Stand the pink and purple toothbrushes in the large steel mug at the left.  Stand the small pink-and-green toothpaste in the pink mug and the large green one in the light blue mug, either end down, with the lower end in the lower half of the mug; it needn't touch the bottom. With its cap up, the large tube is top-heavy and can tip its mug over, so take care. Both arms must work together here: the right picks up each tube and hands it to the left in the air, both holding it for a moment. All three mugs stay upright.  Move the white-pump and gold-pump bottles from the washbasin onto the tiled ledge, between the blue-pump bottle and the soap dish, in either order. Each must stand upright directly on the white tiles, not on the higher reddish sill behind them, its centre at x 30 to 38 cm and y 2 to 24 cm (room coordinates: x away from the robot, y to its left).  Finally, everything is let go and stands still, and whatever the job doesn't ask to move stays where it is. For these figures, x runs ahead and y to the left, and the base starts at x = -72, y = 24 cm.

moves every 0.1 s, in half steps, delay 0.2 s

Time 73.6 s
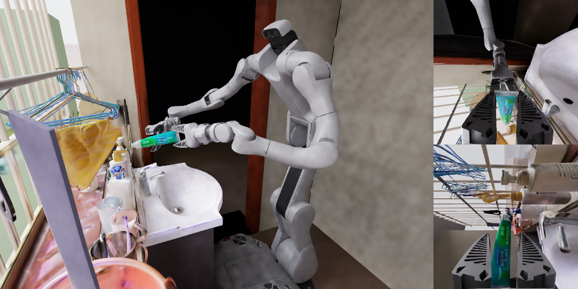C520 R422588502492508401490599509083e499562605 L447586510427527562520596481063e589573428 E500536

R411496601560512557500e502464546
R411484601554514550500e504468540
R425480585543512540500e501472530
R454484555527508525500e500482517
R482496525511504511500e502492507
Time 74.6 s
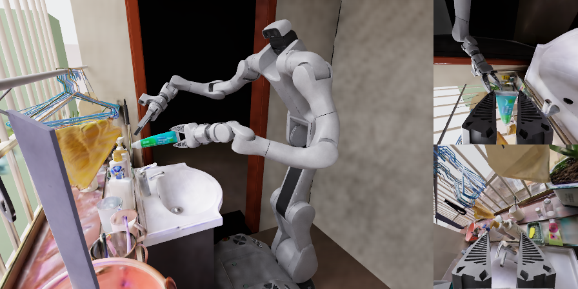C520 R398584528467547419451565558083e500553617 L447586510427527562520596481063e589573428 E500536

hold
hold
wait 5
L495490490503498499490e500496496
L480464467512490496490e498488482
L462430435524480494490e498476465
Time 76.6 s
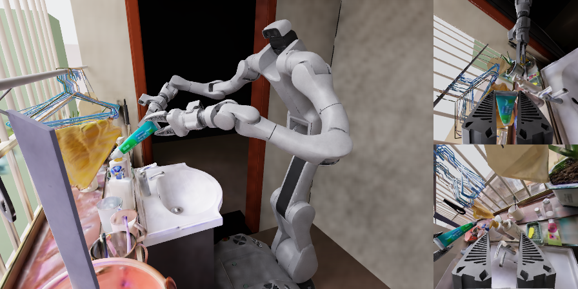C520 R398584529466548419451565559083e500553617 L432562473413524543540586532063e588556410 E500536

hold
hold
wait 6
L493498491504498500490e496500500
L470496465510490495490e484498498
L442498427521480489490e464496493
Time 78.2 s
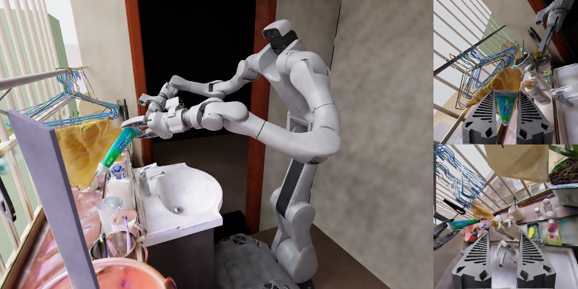C520 R398584529466548419451565559083e500553617 L413562448409529529541565564063e575552408 E500536

L434510396547468466490e416450486
L450508424543472465490e419444489
L467502451540478466490e425440489
L482494474537484469490e437440491
L493492489529490473490e449446494
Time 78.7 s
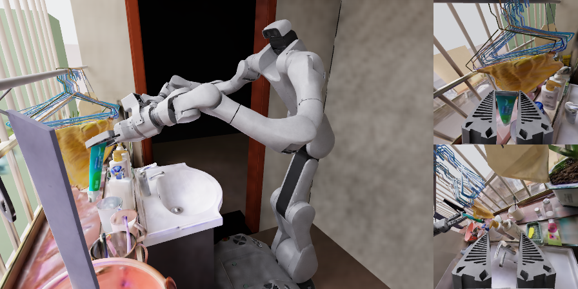C520 R398584529466548419451565559083e500553617 L399566427414546521533521592063e557541405 E500536

L500492500520494480490e463458497
L501492503513498488490e477474500
L501500503505500493490e489490500
L501506503
L502508501
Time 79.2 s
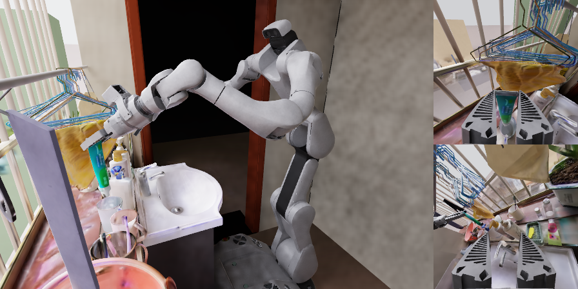C520 R398584529466548419451565559083e500553617 L399563426420554525530500595063e548532404 E500536

L501508498
L501508498
L500506500
L500504500
hold
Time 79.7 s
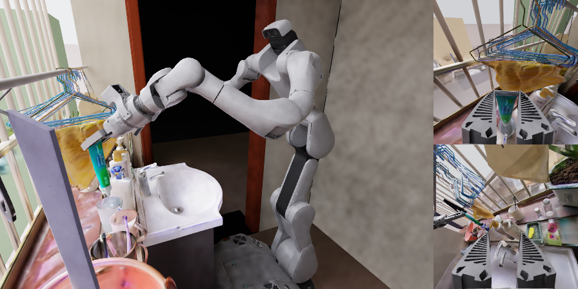C520 R398584529466548419451565559083e500553617 L399564426420555525531500595063e547532404 E500536

hold
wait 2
L495518502501498498490e494504504
L478560507501498492490e474502514
L465608515500500483490e450496524
L462626516497500480490e437490532
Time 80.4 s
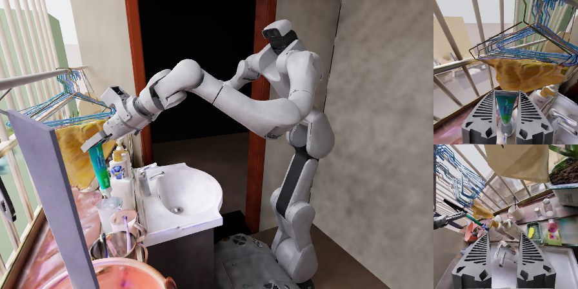C520 R398584528466548419451565559083e500553617 L397570426422557525530499595063e544532405 E500536

L469610514496500483490e443490532
L480570508495500490490e462492522
L489524502e483494511
L493498502
L496496500
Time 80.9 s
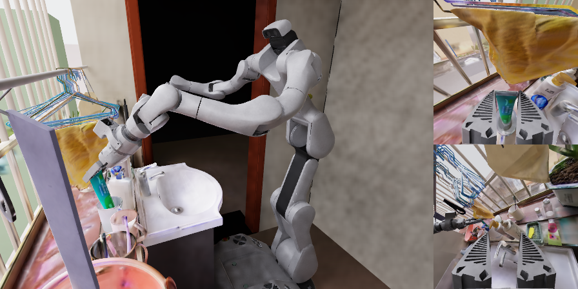C520 R398584528466548419451565559083e500553617 L392594429430568523529498596063e535531411 E500536

L497498501
hold
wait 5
R500500500500500500474 L498500499500500500520
R500500500501500498474 L498500499500500500520
R500500500501500498487 L500500500500500500519
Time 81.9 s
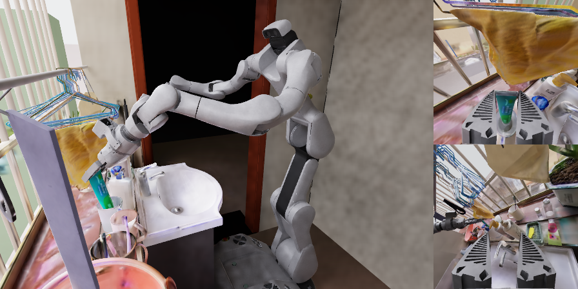C520 R398584528466548419451565559070e500553617 L392594429430568523530499595063e534530411 E500536

hold
hold
hold
hold
hold
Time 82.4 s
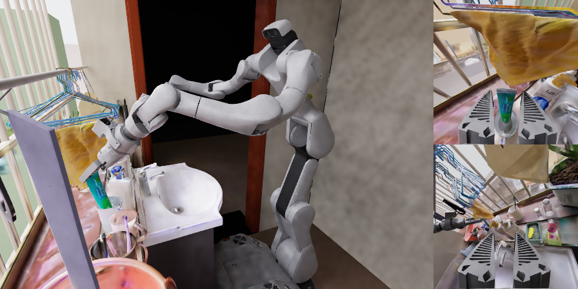C520 R398584529466548419452565559056e499553617 L392593429430568523530499595081e535531411 E500536

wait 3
L498500499499502504500e504504500
L498494499492506510500e517518496
L497486501482514519500e531534492
L504478512476522525500e548548490
L517474523470528529500e562556489
L533470538465532532500e574558489
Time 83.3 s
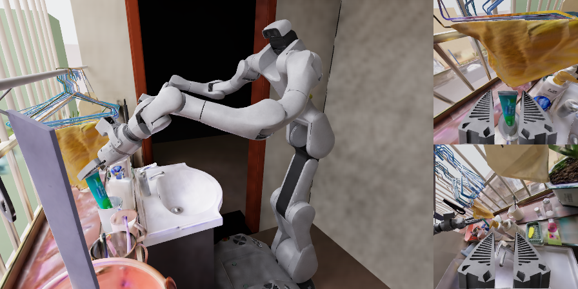C520 R398584529467548419452565559056e499553617 L391590429424562521537513592081e540536410 E500536

L550472555460536532500e583556490
L563474566457538529500e584548493
L571480572459538525500e579540495
L572486570463534520500e570530496
L563496560470526512500e554520499
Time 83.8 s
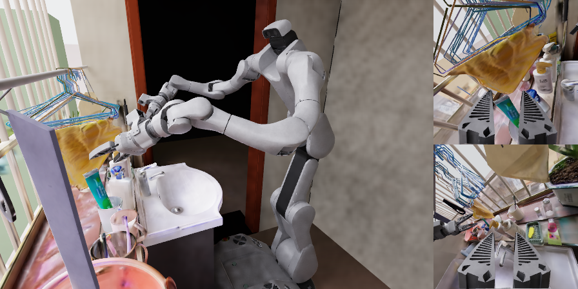C520 R398584529467548419452565559056e499553617 L402580440416548526552554566081e556547408 E500536

L541500539483518506500e532512499
L519502518492508504500e515504499
L506502507
hold
hold
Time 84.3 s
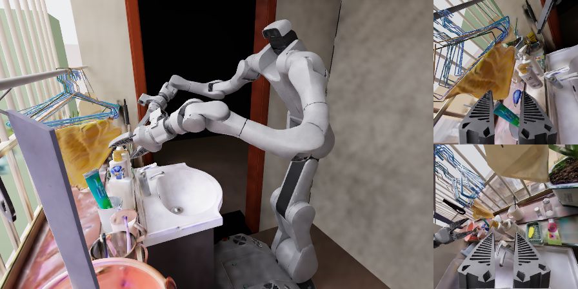C520 R398584529467548419452565559056e499553617 L410579448417546530555566551081e566550407 E500536

hold
L506502502492502504500e508498496
L520502510475510514500e528492489
L547500541454522526500e554484482
L583504593441536533500e573472476
L621508656441552538500e580462474
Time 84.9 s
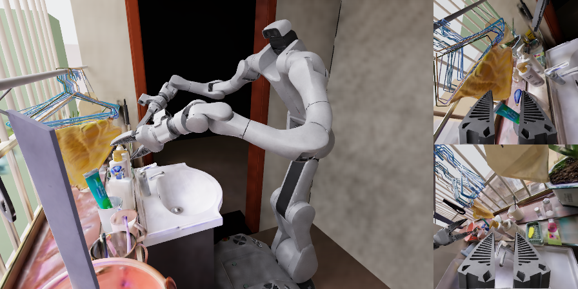C520 R398584529467548419452565559056e499553617 L414578450414543527550579535081e571548405 E500536

L659518703449562534500e577452477
L687526719460566526500e565448480
L680524691474560518500e548454486
L628520625486540510500e529468492
L561516553495518502500e512486496
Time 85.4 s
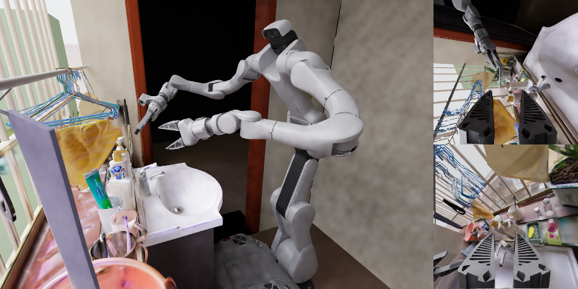C520 R398584529467548419452565559056e499553617 L450579495422532553525595480081e585540401 E500536

L517506513
hold
hold
hold
R492518504504502501500e499504497
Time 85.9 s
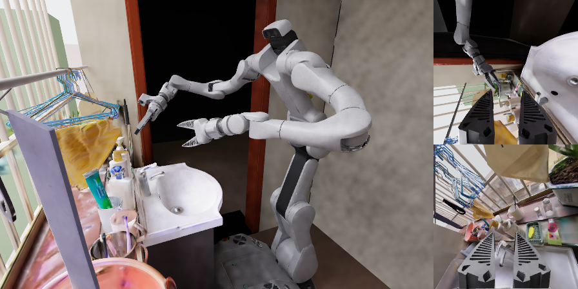C520 R398584529467549419452565559056e499555615 L458581502426533559523594476081e588537400 E500536

R470568512516508502500e497514484
R442628525535516504500e492528465
R422658533546522509500e490536447
R413658534551522513500e488540434
R413640532553522518500e487540427
R416602524552520521500e488534425
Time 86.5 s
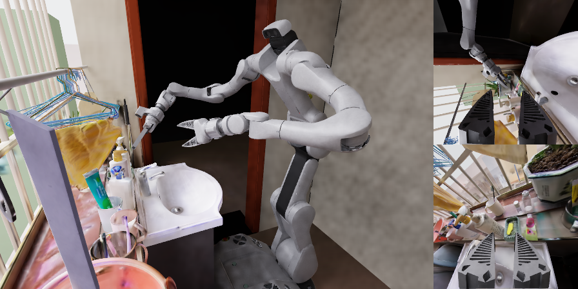C520 R385617536455569444459540582056e498559607 L458581502426533559523594476081e588537400 E500536

R427562513545514523500e488526429
R437524502535510521500e490518441
R459504495520506516500e493510461
R479494494508502507500e497504484
R491496501
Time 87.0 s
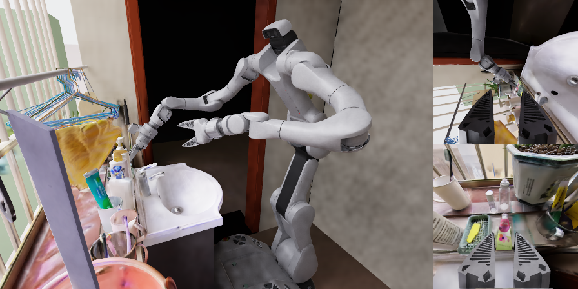C520 R370634541438575476466502594056e496565594 L458581502426533559523594476081e588537400 E500536

R495496502
R497500503
R497500503
hold
hold
hold
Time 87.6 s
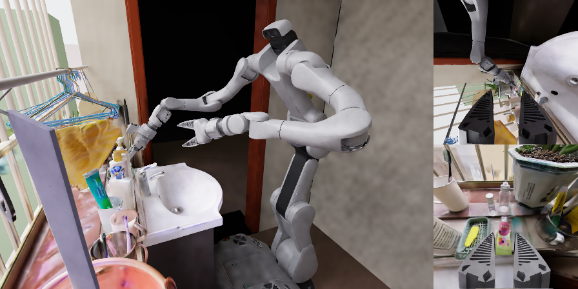C520 R369633541438575478467501594056e495566591 L458581502426533559523594476081e588537400 E500536

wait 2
R489512494e495500492
R469536486e481494471
R452546480497498501500e469488456
R454532485499498502500e472486462
R471508491e484490479
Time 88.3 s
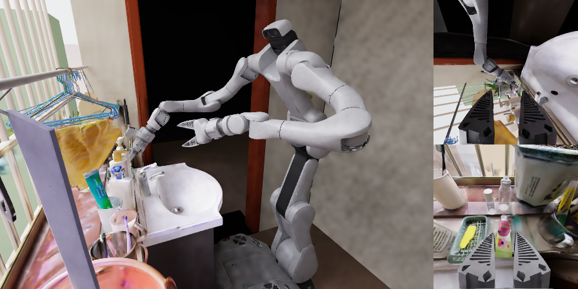C520 R365641539438575477465500594056e493565588 L458581502426533559523594476081e588537400 E500536

R487494495
R496496499
R498498499
hold
R498498499497500501460
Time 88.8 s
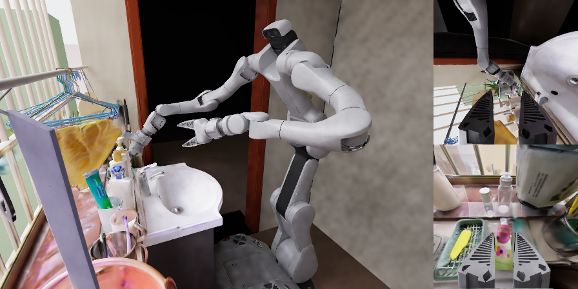C520 R361642538438575477465500594056e490563584 L458581502426533559523594476081e588537400 E500536

R498498499497500501460
R500502500500500500473
R500502500500500500477
R500500500500500500477
R500500500500500500477
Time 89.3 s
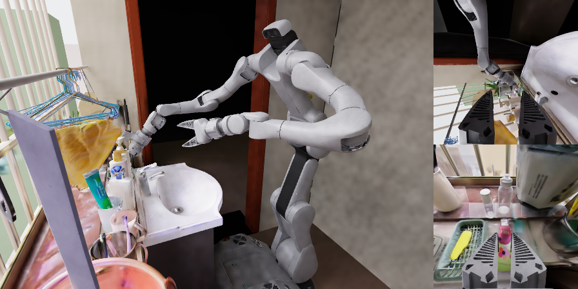C520 R361641538437575477465500594035e491563586 L458581502426533559523594476081e588537400 E500536

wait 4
R506500502496500499490e502500507
R520492503488500493490e508502524
R538478506474500488490e516502549
R557460506466498487490e527500572
R573436506463494486490e535494588
R586408498460488487490e538486593
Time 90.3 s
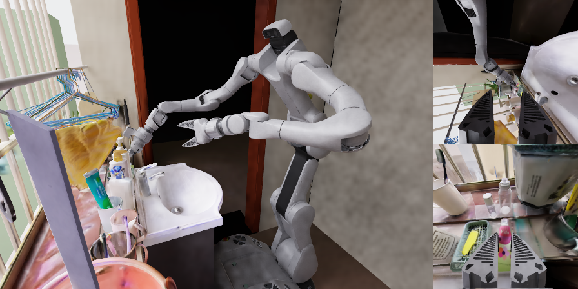C520 R367635537441573464465518592035e493563593 L458581502426533559523594476081e588537400 E500536

R597380487461482490490e540476594
R610370473467476492490e539468589
R618372463472472494490e534462581
R615386460477472493490e529462566
R600416467485476494490e522468549
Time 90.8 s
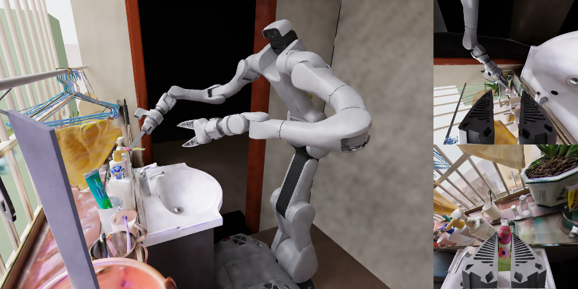C520 R390602531455559433454549574035e501558613 L458581502426533559523594476081e588537400 E500536

R568450478491484496490e515480529
R533484491496494499490e508492514
R511500498
hold
hold
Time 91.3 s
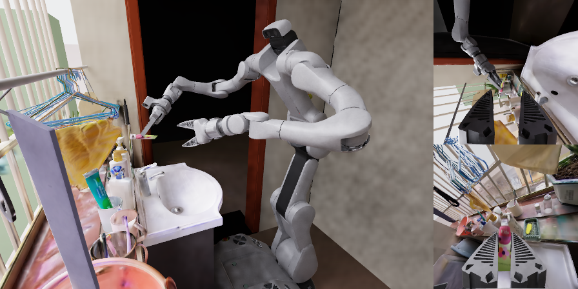C520 R404591526465554424447556564035e505553621 L458581502426533559523594476081e588537400 E500536

R499496497
hold
hold
hold
hold
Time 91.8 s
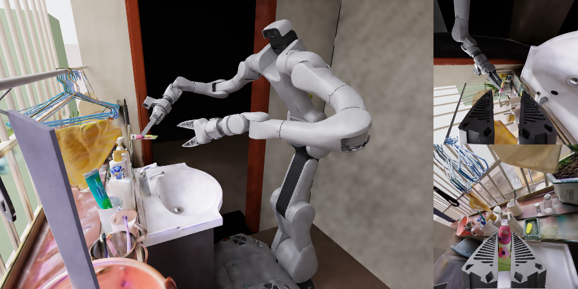C520 R404590526464554424448556564035e506555621 L458581502426533559523594476081e588537400 E500536

R512506490494498493490e501506496
R550518459477498476490e514526486
R594530424454498457490e535554475
R626532404437500440490e558576464
R631516406424504429490e577584454
R614494423418510427490e590582448
R583484454420516429490e597572447
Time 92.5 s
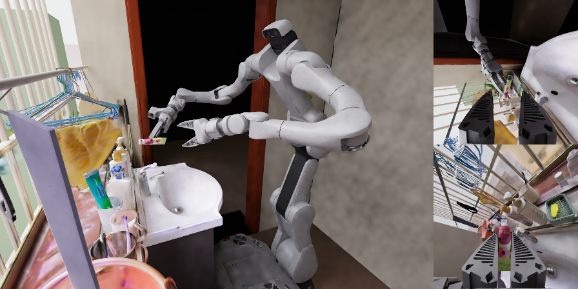C520 R424591508479527406476592532035e515565615 L458581502426533559523594476081e588537400 E500536

R555484484427518439490e592558449
R533490504444518451490e576540458
R519498507464512470490e551524472
R509506504486504486490e522510487
R504502500
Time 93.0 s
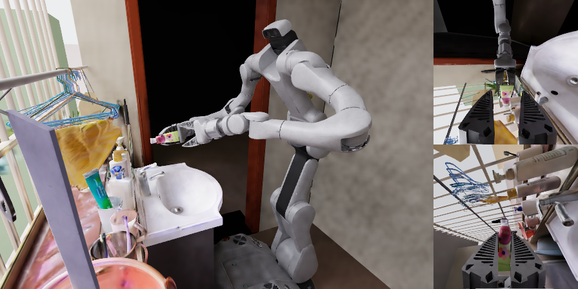C520 R435586504468485406521595478034e532577605 L458581502426533559523594476081e588537400 E500536

R506502496
R505502498
R505500498
R505500498
R503500497
R503500497
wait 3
L483506504e488518504
L451520522503502499500e453552517
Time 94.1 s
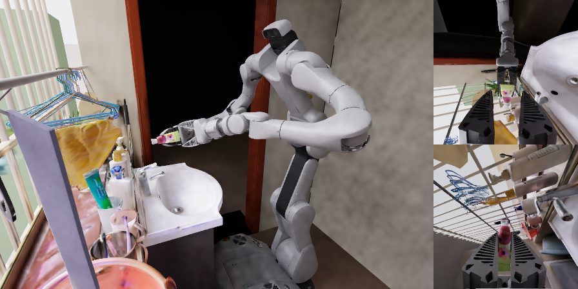C520 R436587504468484407522594476034e534578604 L458581502426533559523594476081e586539401 E500536

L428526550500506500500e419572527
L433510554499508502500e421558528
L460488532500504504500e456526515
L486488510
L497496501
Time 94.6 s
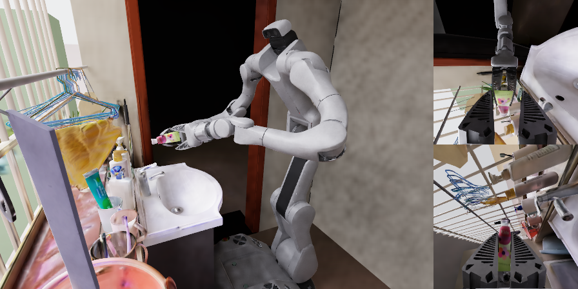C520 R436587504468484407522594476034e534578604 L447587510429534561523594475081e577548404 E500536

L497496501
L497496501
L497496501
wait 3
L500498500500500500460
L500500500500500500460
L500500500500500500468
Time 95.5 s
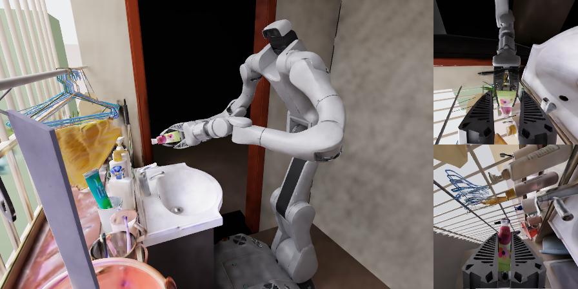C520 R436586504468484407522594476034e534578604 L447586510428533561523594475063e575548405 E500536

L500500500500500500480
L500500500500500500480
L500500500500500500481
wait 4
R500502500500500500536
R500502500500500500536
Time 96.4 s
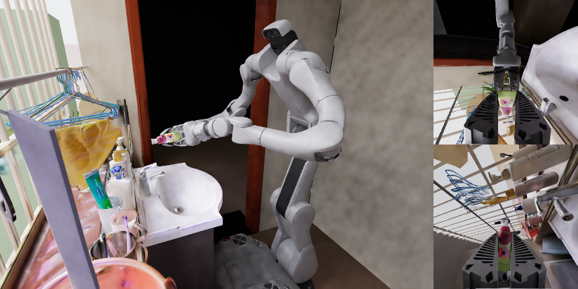C520 R436586504468484407522594476034e534578604 L447586510428533561522594475050e575548405 E500536

R500502500500500500529
R499500502500500500506
hold
hold
hold
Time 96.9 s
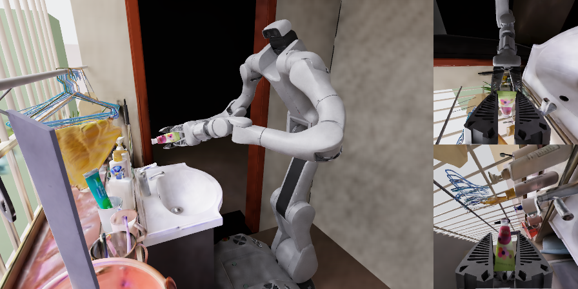C520 R436587504468484407523594476068e534577605 L447586511428533561522594475050e575548405 E500536

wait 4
R504504512e504496508
R514512544e508488529
R526524580e515476552
R531528599e517468564
R533524594e516466559
R525516565e512474541
R513510528e506488519
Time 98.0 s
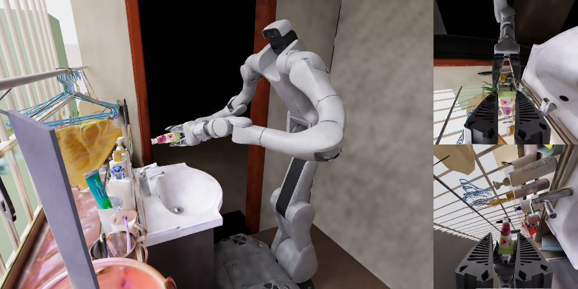C520 R442589522468482407522594475068e536574613 L447586511428533561522594475050e575548405 E500536

R504506508
hold
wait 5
L490494492503498499490e498500499
L463478467509488499490e496500500
L428454430518474498490e495502502
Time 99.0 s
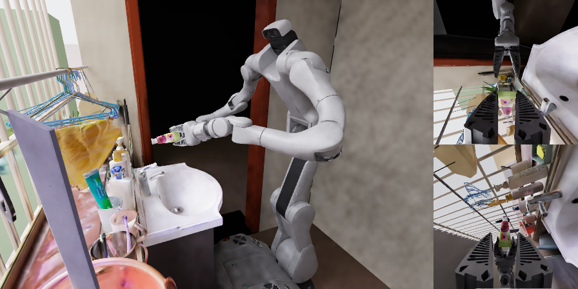C520 R443590525468484407523594476068e537571617 L447586510428533561522594475050e575548405 E500536

L396434391527462497490e492504504
L379424355534452494490e490506505
L376422319542444490490e489508507
L386430291549440488490e489510507
L405450270555438484490e489510507
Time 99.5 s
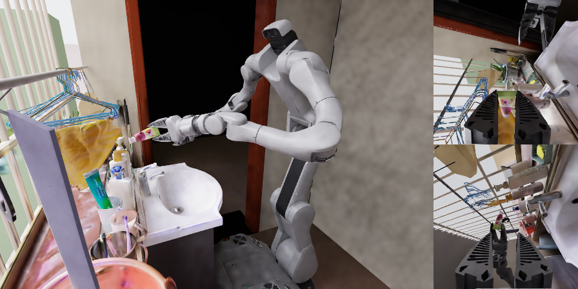C520 R443590525468484407523594476068e537571617 L422569481412524540529595509050e574549406 E500536

L430474265561436480490e488512508
L459502273566438478490e490514509
L488532299569444477490e492514510
L510554331569452475490e492514510
L529570372570460473490e492514510
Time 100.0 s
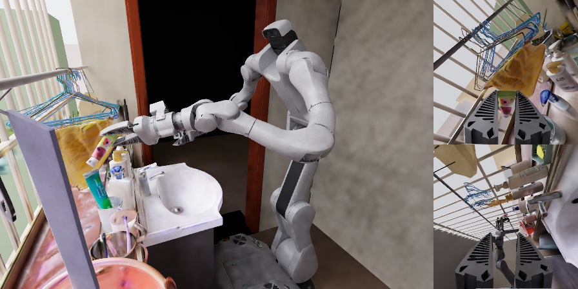C520 R443590525468484407523594476068e537571617 L407564424404529503522568570050e571552407 E500536

L539576414568468472490e491514512
L543574454561476474490e491514512
L542564486555482478490e492512510
L537550505547488483490e495510507
L528534511535492487490e498508506
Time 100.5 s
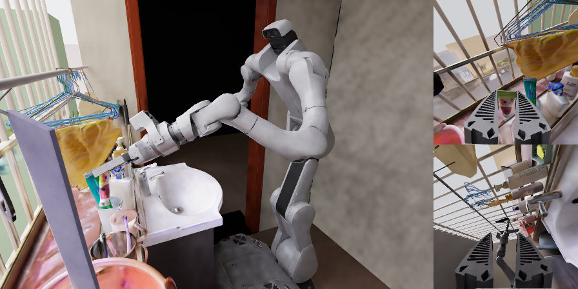C520 R443590525468484407523594476068e537571617 L416581403413550500509516598050e570555410 E500536

L517520511520496492490e497504503
L506508507510500497490e497502501
hold
hold
hold
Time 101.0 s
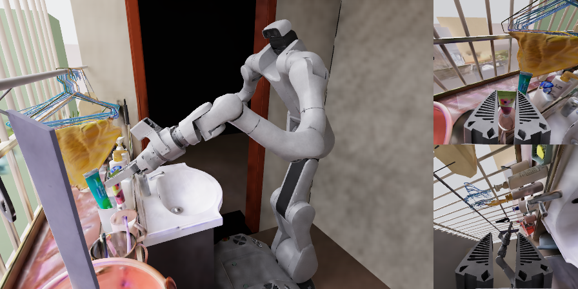C520 R443590525468484407523594476068e537571617 L420585405417555506507500600050e570556411 E500536

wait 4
L496510499e501504503
L493544497e508510507
L491586501e517518511
L499622504500500500490e528524517
L508630501e532526518
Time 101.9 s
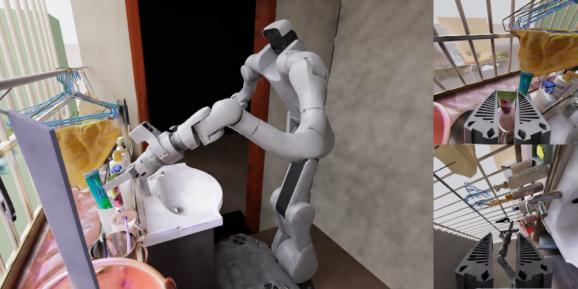C520 R443590525468484407523594476068e537571617 L419592405416554506507499600050e571558412 E500536

L516618504500500500490e530522516
L516582504e522514510
L510540502e513508505
L504514501
L501506503
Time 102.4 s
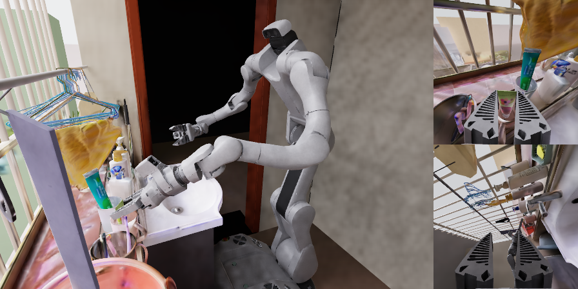C520 R443590525468484407523594476068e537571617 L420614404416553506506500600050e575561414 E500536

L501506503
L503506503
L501504503
hold
hold
hold
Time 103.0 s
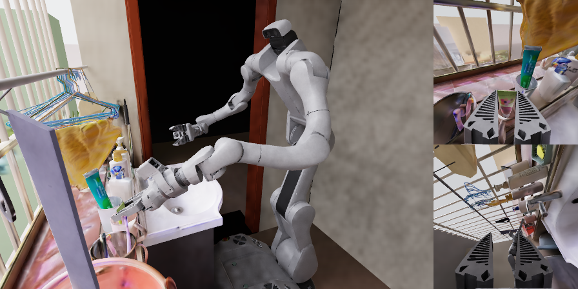C520 R443590525468484407523594476068e537571617 L421615405416554506506499600050e576562415 E500536

hold
L500500500499500502523
L500500500499500502523
L502502501500500500520
hold
hold
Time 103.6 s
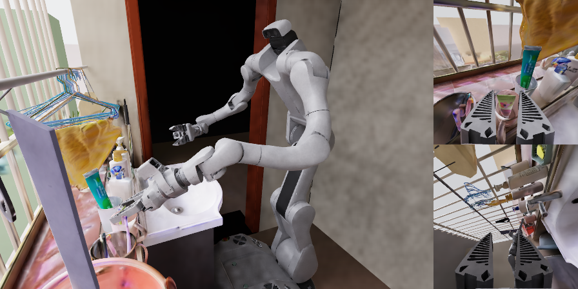C520 R443590525468484407523594476068e537571617 L421615405416553506506500600071e576562415 E500536

hold
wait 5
L510490495e511500500
L540464489504498501500e540498496
L576440490e572494495
L600432501e589488495
